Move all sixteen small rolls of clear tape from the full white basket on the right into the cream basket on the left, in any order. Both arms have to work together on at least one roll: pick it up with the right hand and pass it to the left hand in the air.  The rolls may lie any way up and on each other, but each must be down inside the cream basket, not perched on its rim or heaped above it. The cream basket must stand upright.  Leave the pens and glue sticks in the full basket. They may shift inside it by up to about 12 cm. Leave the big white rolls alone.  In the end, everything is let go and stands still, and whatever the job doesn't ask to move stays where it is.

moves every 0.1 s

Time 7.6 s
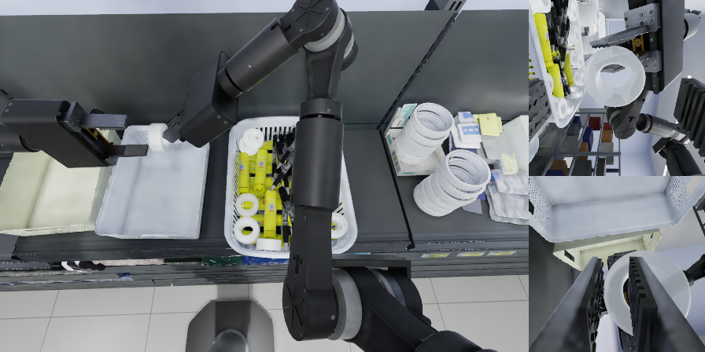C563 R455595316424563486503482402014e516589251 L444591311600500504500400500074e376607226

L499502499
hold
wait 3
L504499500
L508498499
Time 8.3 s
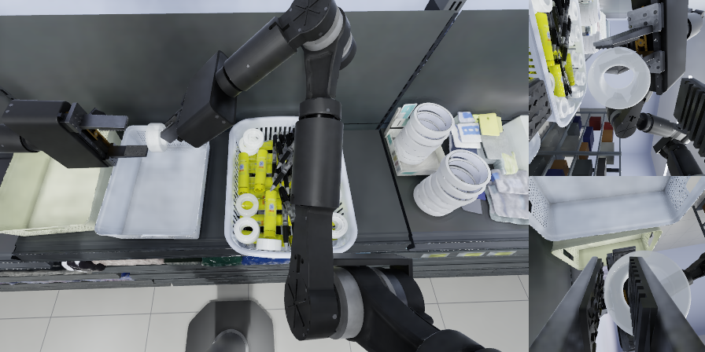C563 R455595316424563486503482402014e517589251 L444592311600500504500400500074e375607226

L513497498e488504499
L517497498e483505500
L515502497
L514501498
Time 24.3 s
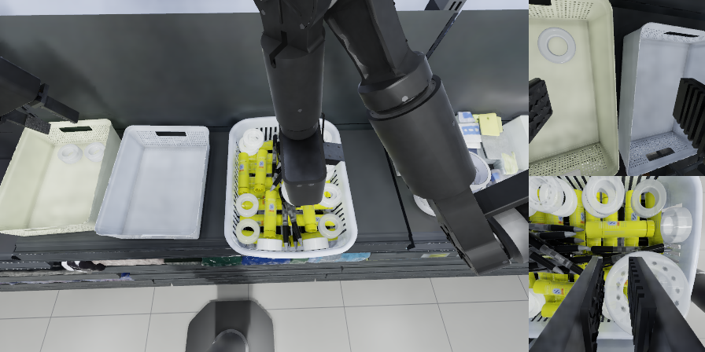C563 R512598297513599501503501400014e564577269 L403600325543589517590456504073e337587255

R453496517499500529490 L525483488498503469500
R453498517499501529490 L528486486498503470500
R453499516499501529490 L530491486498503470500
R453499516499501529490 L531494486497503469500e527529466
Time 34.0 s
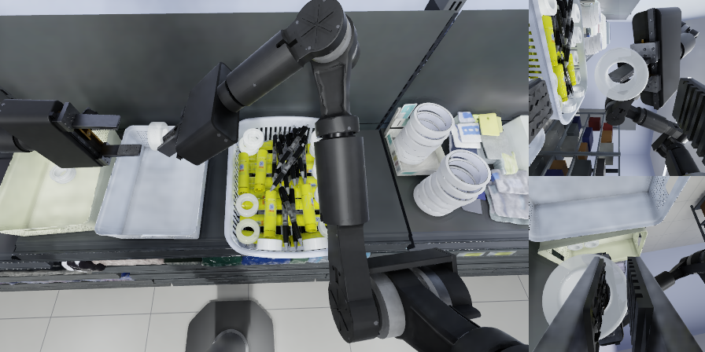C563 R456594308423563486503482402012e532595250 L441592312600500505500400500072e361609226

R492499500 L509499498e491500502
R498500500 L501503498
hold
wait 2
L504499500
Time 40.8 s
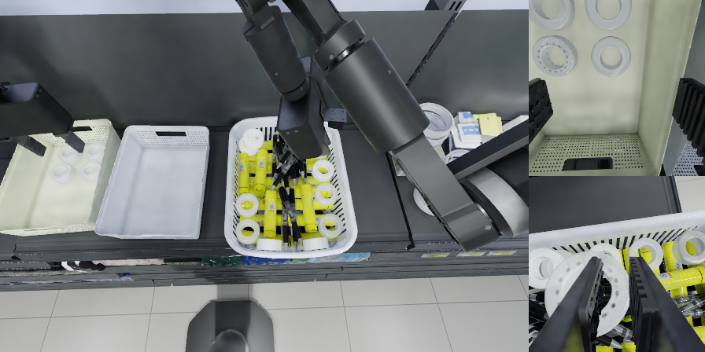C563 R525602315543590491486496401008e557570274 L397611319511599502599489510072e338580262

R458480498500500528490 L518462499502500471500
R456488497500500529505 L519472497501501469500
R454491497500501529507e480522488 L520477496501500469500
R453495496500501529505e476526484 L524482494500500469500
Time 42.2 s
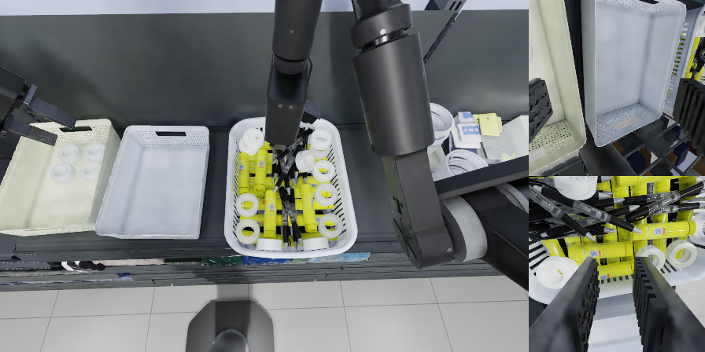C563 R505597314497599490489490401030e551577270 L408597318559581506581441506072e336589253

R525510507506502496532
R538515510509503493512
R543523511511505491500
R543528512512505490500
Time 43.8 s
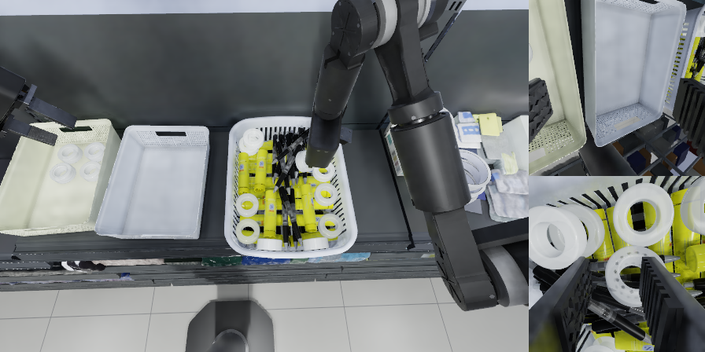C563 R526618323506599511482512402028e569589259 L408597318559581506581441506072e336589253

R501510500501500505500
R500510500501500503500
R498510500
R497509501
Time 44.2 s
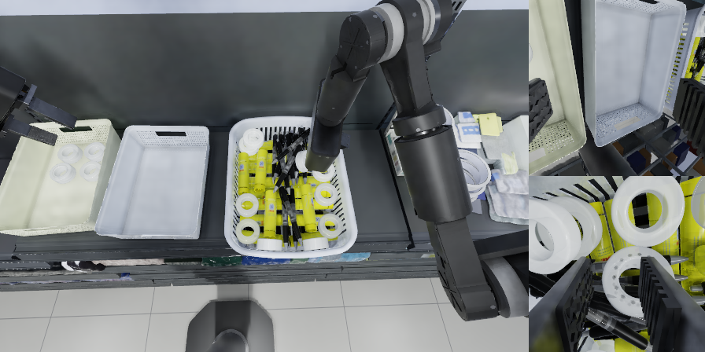C563 R525622324503599513481513403027e570592256 L408597318559581506581441506072e336589253

R497508501
R497508501
R498506501
R499504500
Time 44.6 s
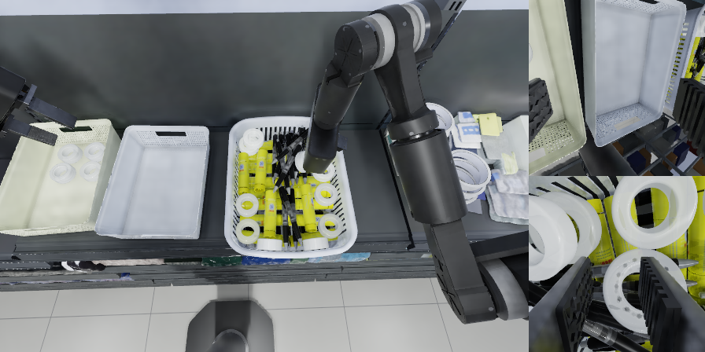C563 R525624324503599513481513403027e570592255 L408597318559581506581441506072e336589253

R500502500500500500480
R500501500499500500480
R500500500500500500493
R499500500500500500494
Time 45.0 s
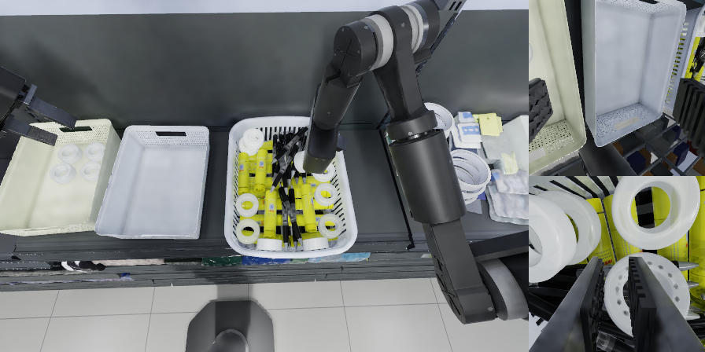C563 R525625324503599512481513403014e569592255 L408597318559581506581441506072e336589252

R500501500500500500494
hold
hold
R500491500 L506499498500500498500
R500482500 L512498497500500497500
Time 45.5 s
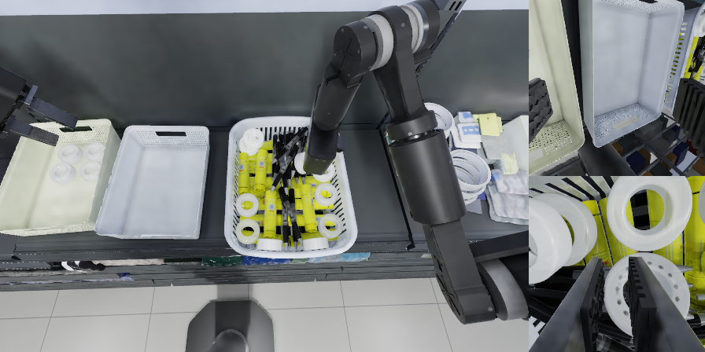C563 R525624323503599511481512402014e569591256 L409597318560580506580440506072e337590251

R495463501500500502490 L518498495500501489500
R491447501500499504490 L523497493500501482500
R470447502501496513490 L523498493499500479500
R452454500501493521490 L524498493500501477500
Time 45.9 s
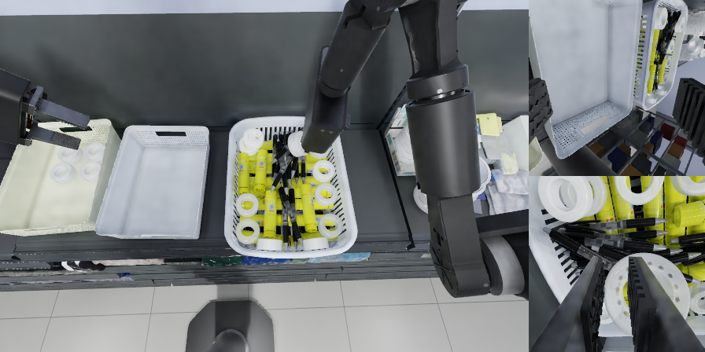C563 R516604323490599511484509402013e564587262 L419595315578562506562421503072e342597244

R440468498501492524490 L523499493500501477500
R434480497501492525490e458511493 L523499492499500477500
R431490494500491525490e454516487 L523498493499500477500e526519473
R429494493499492526490 L523499494499501477500e526516475
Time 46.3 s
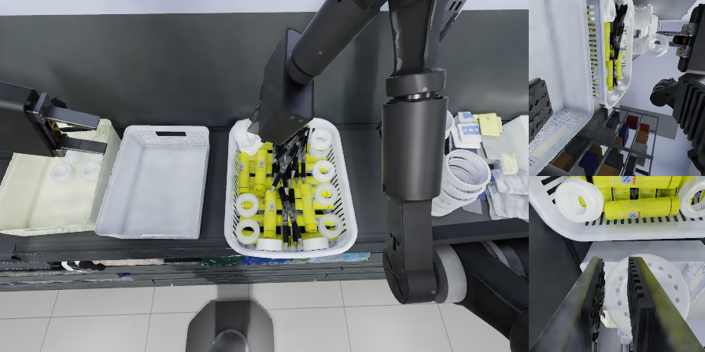C563 R489596321454589507494505400013e549590259 L429593313595532505532405501072e350605234

R429496494499492525490 L524498495499501477500
R430497494499492525490 L524499495499500478500
R440498493499494518490 L526499495499500483500
R450499494499496510490 L527499496498500488500e511503492
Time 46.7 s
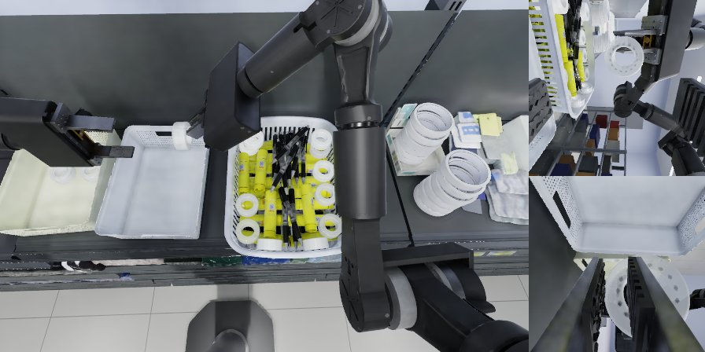C563 R463595318430571500503503400013e535594252 L439592312600504504504400500072e359609227

R465498496500498505490 L521499497499501493500e499501498
R478498497 L513503497
R490499499 L506502500
R497500499 L502500500
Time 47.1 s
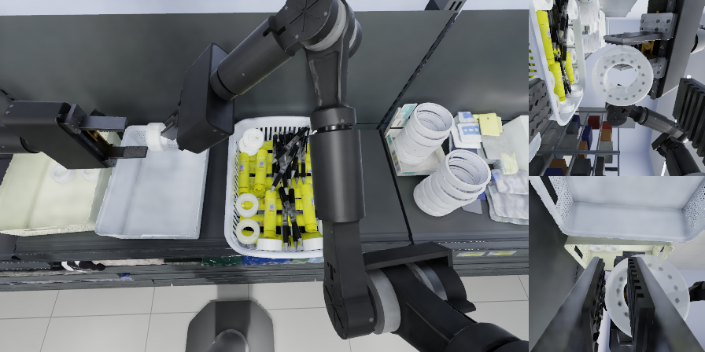C563 R455594317428569499505503400013e530594251 L443592311600500504500400501072e360609227

hold
hold
L505499500
L509497499
L514497499
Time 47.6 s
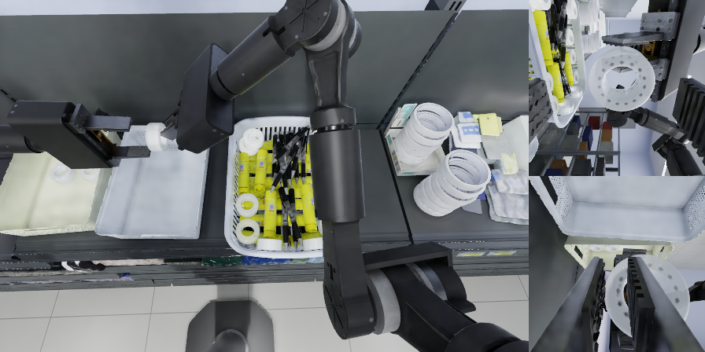C563 R455594317428569499505503400013e530594251 L446592311600500504500400500072e361609227

L517497499e493499504
L517497499e489499505
L514501498
L511500499500500501490
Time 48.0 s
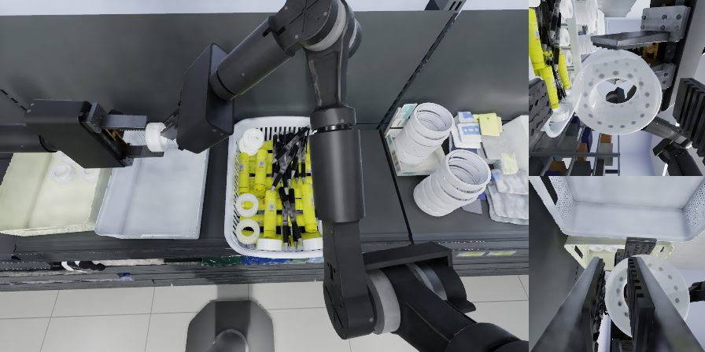C563 R455594317428569499504503400013e530594251 L452591311600500504500400500070e359609228

L507499499500500500490
L503499499500500500473e487499504
L501500500500500500476e483499505
L498503499500500501490
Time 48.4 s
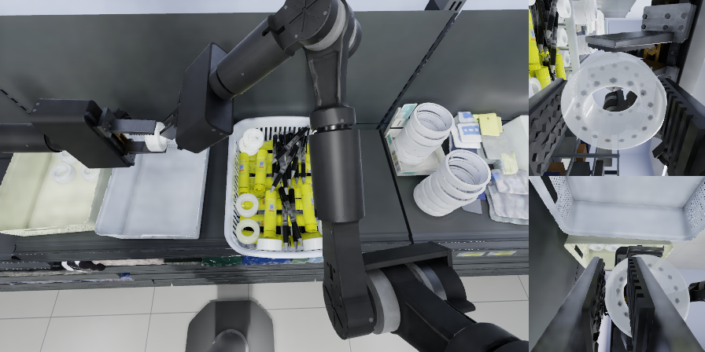C563 R455594317428569499504503400013e530594251 L454591311600499504499400501048e357608229

L499501500500500501493
L500501500500500500493
L500500500500500500494
L500500500500500500504
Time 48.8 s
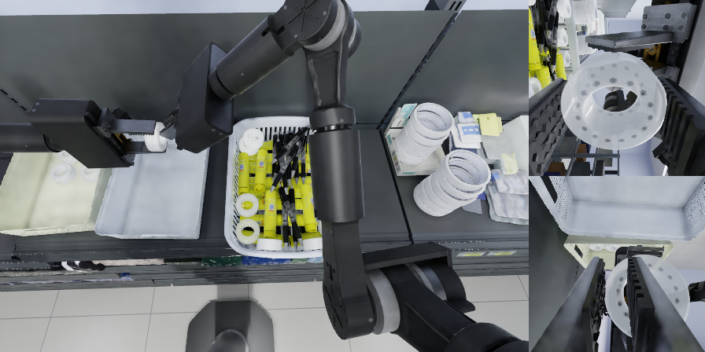C563 R455594317428569499504503400013e530594251 L454591311600500504500400500048e356608230

R500499500500500500514 L500500500500500500490
R500500500500500500514
R509501501500500500507 L491500500500500500504
R518501501 L482501500e481500500
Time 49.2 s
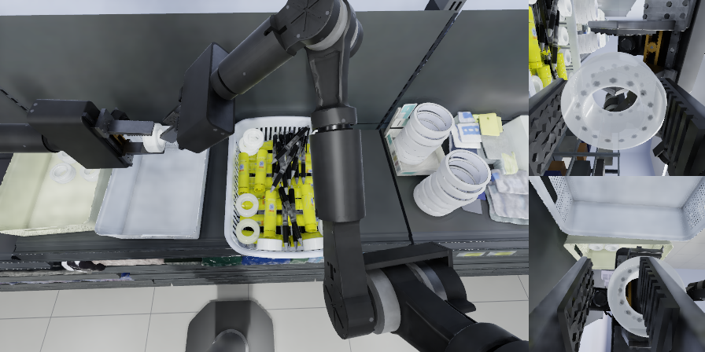C563 R457594317427569499505503400026e532593252 L452591311600500504500400501048e353608230

R537504505500500490500e525494514 L463503499500499510500e461497504
R553507508500501480500e532486523 L447506498499499521490
R557505512501501472526 L443504497500499528504
R554505511500501468526 L444505498501499533500
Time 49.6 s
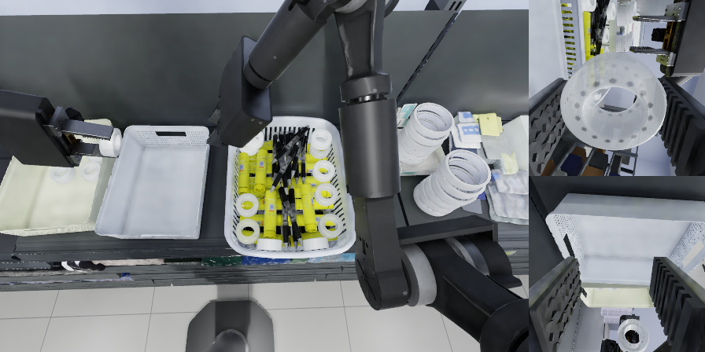C563 R477598319452588499505501400046e542588260 L432593309595531505531405505048e335603234

R553503511501501466511 L445503498501500535490
R552503511501500466500 L445502499501500535504e465463534
R553504511500500466500 L445503500501499535500e474462534
R553504511500501465500 L448502499501499534500
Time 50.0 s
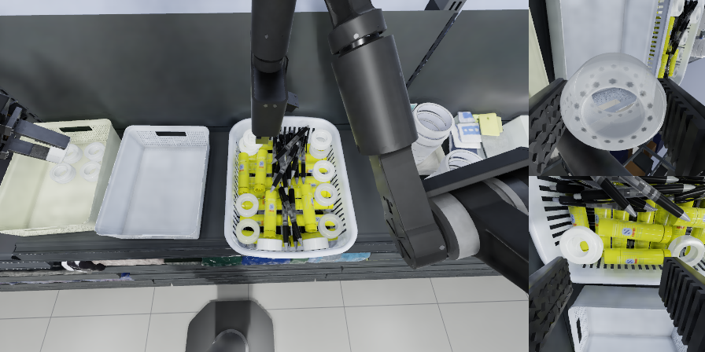C563 R499601324501600501504500400052e548575271 L410596307567574504574433508048e320589246

R552505511501501465500e503476514 L448507499501500534500
R551507510500500466500e501481510 L449510499500500534500
R549513508499500467500 L453519499500499534500
R550517509500501466500 L457526500500499534500
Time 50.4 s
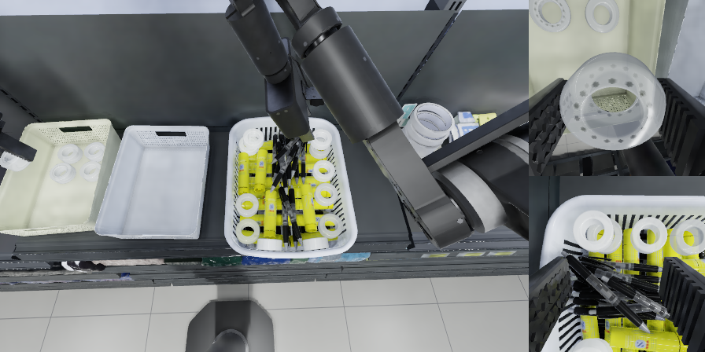C563 R522606329550587502503500400052e549568275 L389603305522597503597478510048e315575257

R541524507500500477500 L469534498499500526500
R532530505499500488500 L480538499499500518500
R518526502499500495500 L490531498499500509500e509516493
R508519500 L497521498e508519490
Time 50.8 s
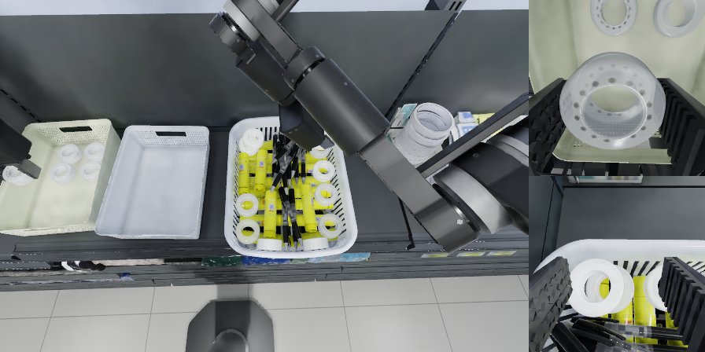C563 R533616332564577502503500400052e551569275 L381616305499600501599501511048e317576258

R502510499 L502511498
R500503499 L501504499
hold
hold
hold
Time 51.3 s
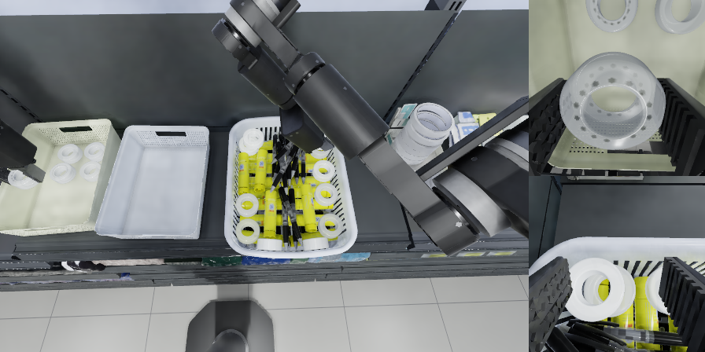C563 R533617332564577502503500400052e551570274 L381618304499600500599501511048e318578257

R501502500500500500474 L500506500
R502505500500500500474 L500513500
R502507499500500500488 L500523499
R501509499 L499530498e504519485
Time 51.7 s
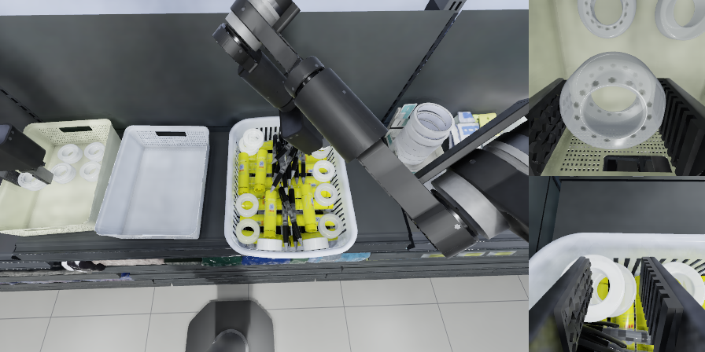C563 R533619332563577502504500400027e551570274 L381624305500600501599500511048e319581255

R501510500 L499533497e506522483
R500510499 L501533497
R500508499 L501528498
R500507500 L500523498
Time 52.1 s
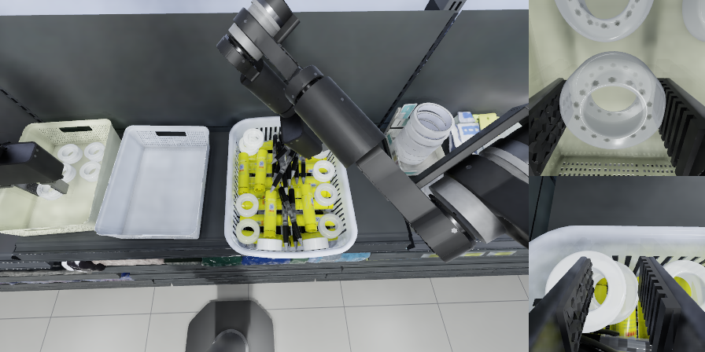C563 R534623332564577502503500400026e551572273 L381636305500600501599500511048e320587250

R500504500 L499515498e505511491
R499503499 L499510498e506510492
R500501500500500500481 L502505499500500499514
R500501500500500500481 L501502499500500500510
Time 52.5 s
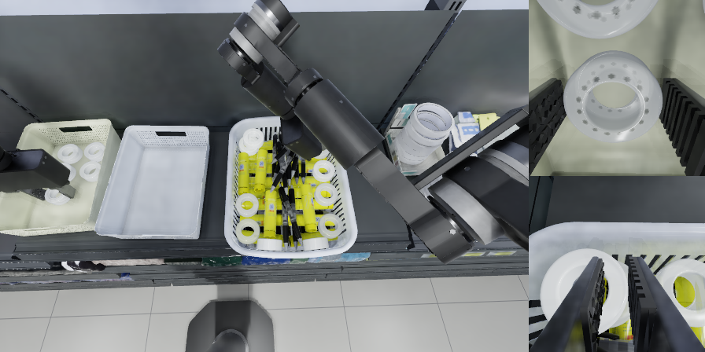C563 R534624331564577502503500400013e551572273 L381640304500600501599500510057e321590247

R500500500500500500493
R500500500500500500495
R500500500500500500495
R499500500500500500495
R500493500 L500492500
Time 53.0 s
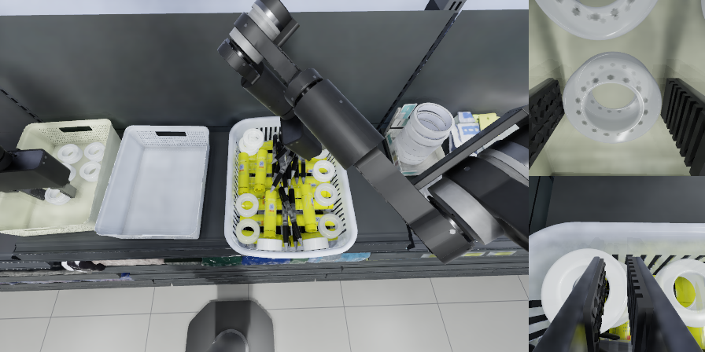C563 R534624331564577502503500400012e551572273 L381639304499600501599501510058e322589248

R500485500 L500484500
R498468500501500502490 L501465501
R495454500501500504490 L500448501
R482454498501500513490 L504438503501500496515
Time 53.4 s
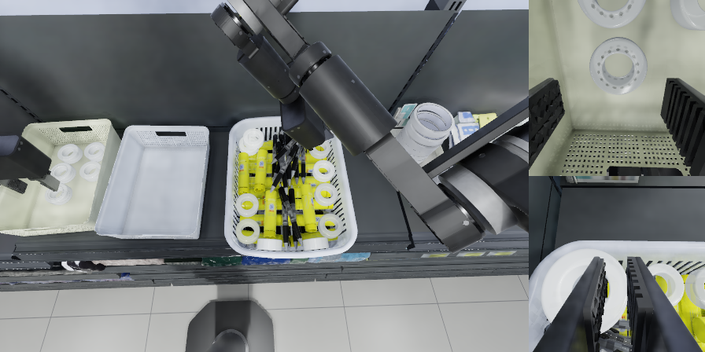C563 R531611330559581502503500400012e552569275 L381624303500600500599500511063e322586252

R469459495501500522490 L507436504502500492515e510489514
R462470492501500527490 L516444505502501481505e506500501
R459480491501500529490 L526454504502501470500
R457489489500501529490e486522488 L529466504502500468500
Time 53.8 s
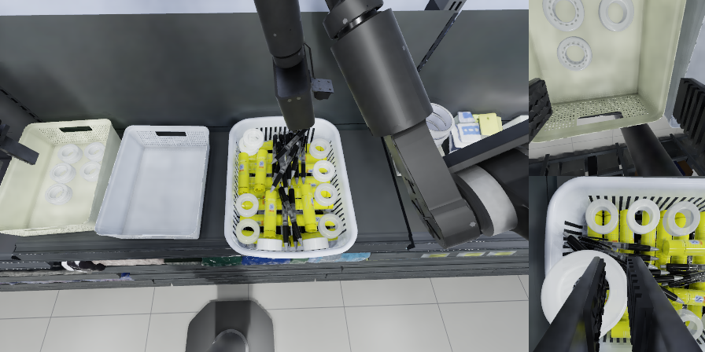C563 R517599327529596502504501400012e553569275 L388603305526597502596474509073e323585253

R455493488500501529490e481526485 L533474503501500468500
R452497486499500530490 L537483502500501468500
R453498487499500529490 L539488503500501469500
R453500487500500529490 L541494502500500469500e532533469
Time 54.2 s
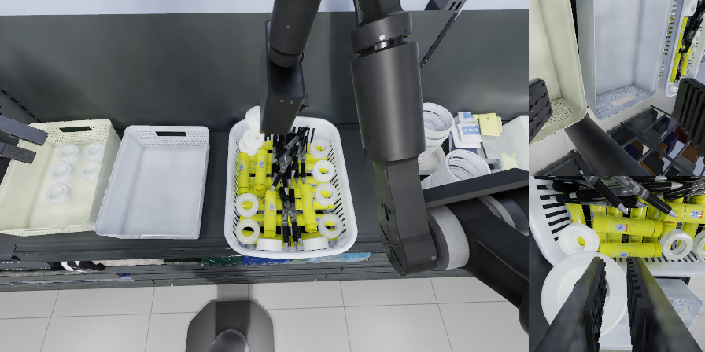C563 R499596321487599500503500400012e546579268 L403594307567574504574433505073e328594244

R452500486500500529490 L542497502500500468500e539534466
R453500485499500529490 L544499501499501467500
R453499486499500529490e468529466 L543500502499501468500
R452500486499501529490e466527463 L544501502499500468500
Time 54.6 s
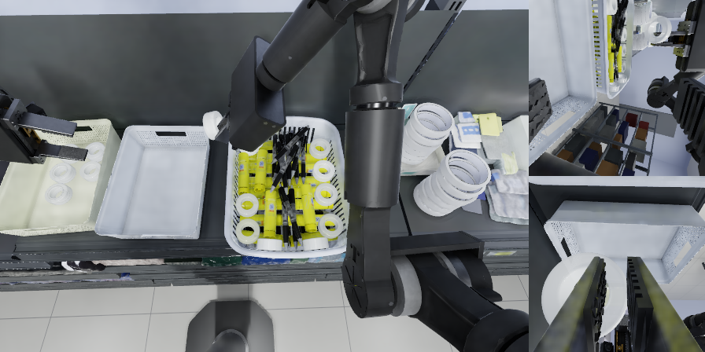C563 R479595316447585499503501400012e537591256 L421592309593535504535406501073e343606232

R449499484498501529490 L546500502499500468500
R455500485498500520490 L546501502499501478500
R460501487499500511490 L545501503498501486500
R471500491500500505490e495505491 L533498502499500493500
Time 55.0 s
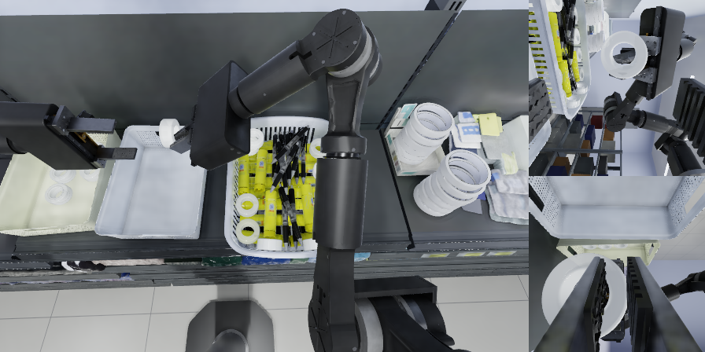C563 R458594309423564498502499400012e525598243 L440593311600501504501400501073e360610226

R481499493e505502498 L521499500e497499503
R494501497 L510499499e489500504
L501503499
hold
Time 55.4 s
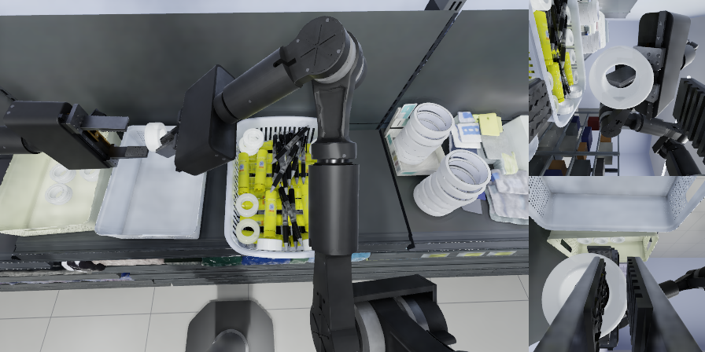C563 R455594308423564498503500400012e526599242 L444592311600499504499400501073e360609226

hold
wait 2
L506498500
L513497500
L518496499
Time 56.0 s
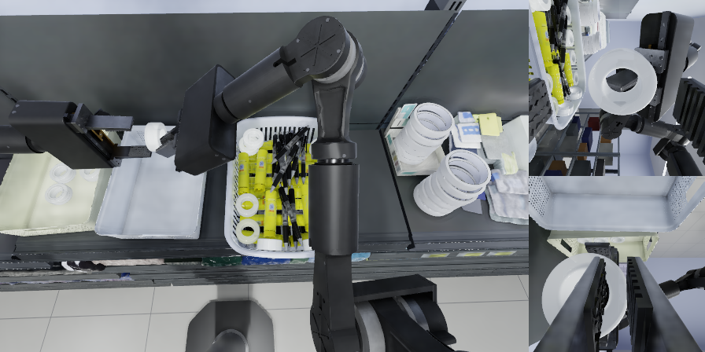C563 R455594308423564498503500400012e526599242 L447592311600500505500400501073e361609227

L522496499e496498507
L517497499500501500490e489498507
L509502498501501501490
L504500499500500500473
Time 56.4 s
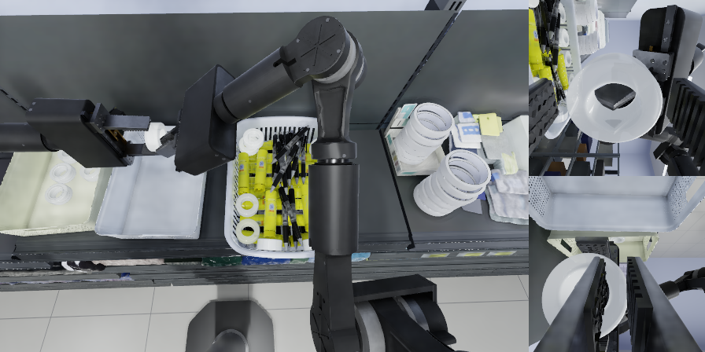C563 R455594308423564498503500400012e526599242 L452591311600500504500400500058e359608229

L502500499500500500476e489499503
L500500500500500500490e488499504
L499502499500501501493
L500500500500500500493
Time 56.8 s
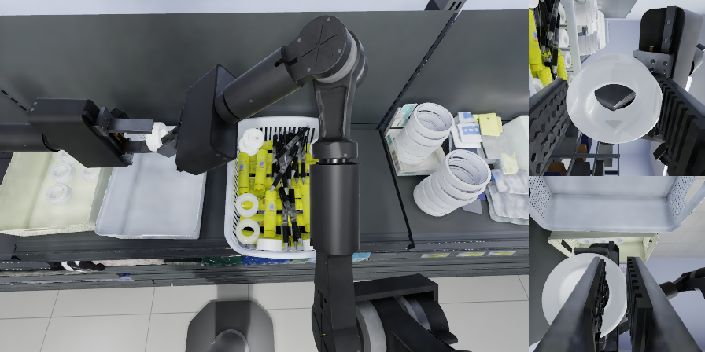C563 R455594308423564498503500400012e527599243 L453591312600500504500400500048e357608229

L500500500500500500493
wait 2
R500500500500500500515
R500501500500500500515
R509501502500500499508 L491500500
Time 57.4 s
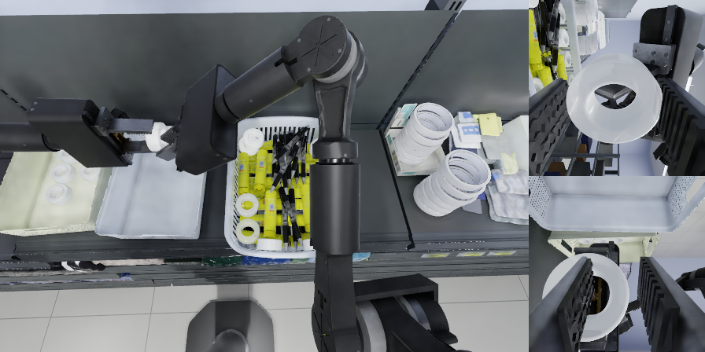C563 R456594308423564498503500400026e528599244 L453591311600500504500400501048e355608230

R517501504e522501507 L483500499e481500500
R527505510502498488500e530491523 L467503499500499511490e461497505
R535510514504495475500 L454507498500499523490
R531505517506494469526 L453505497501499529490
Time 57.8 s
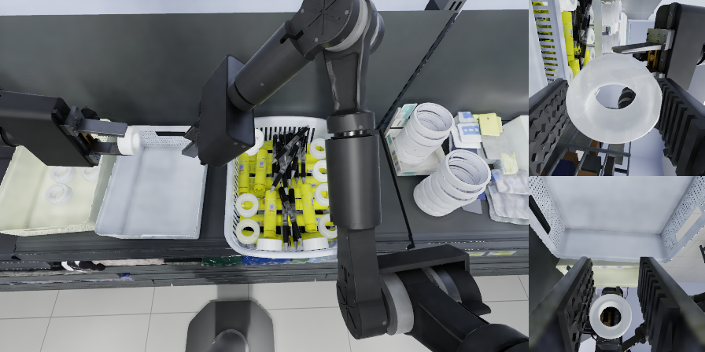C563 R467598312440580497508502400033e536593253 L439592310598521505521402504048e341605232

R526504517507494468526 L456504498500499533490
R524502518507494467511 L457503498501500534490
R524503518507494467500 L457501499501500533490e473465537
R524503517507493467500 L458503499501499533504e482464536
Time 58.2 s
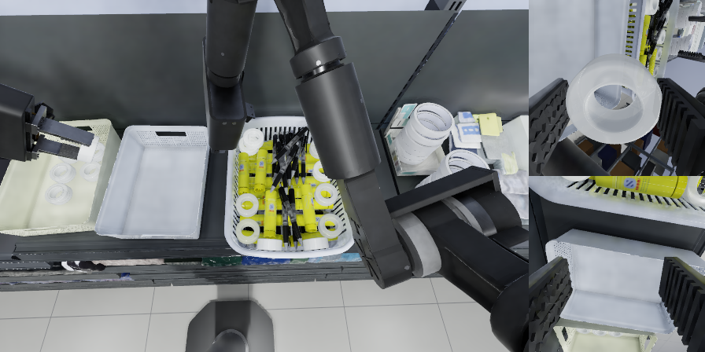C563 R478601319484599504518506402052e538579267 L421595308576565504565424508048e326593245

R523504517507493467500 L460503499501500533500
R523506517506494467500e486470516 L461509499500500533490
R521507516506494467500e481473511 L462513500500499533490
R518510514506493468500 L468521499500500533490
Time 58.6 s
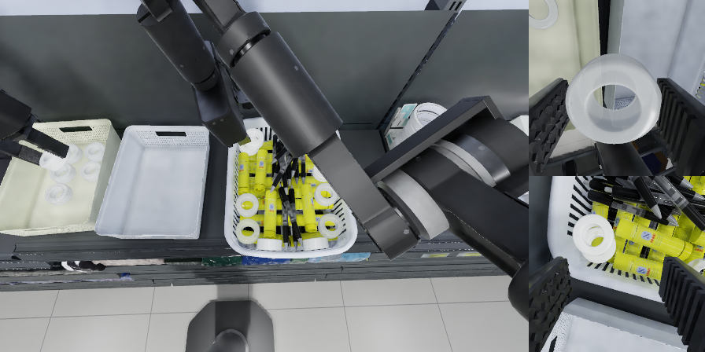C563 R488605326532594515530505405052e533567273 L405601306536593503593464510048e324579258

R518513513506493467500 L473525500500500533490
R515522511504495475500 L482531499500500527490
R512529509503496483500 L489535499500500520504e526509501
R508526505501498491500 L495529498499500510500e521519492
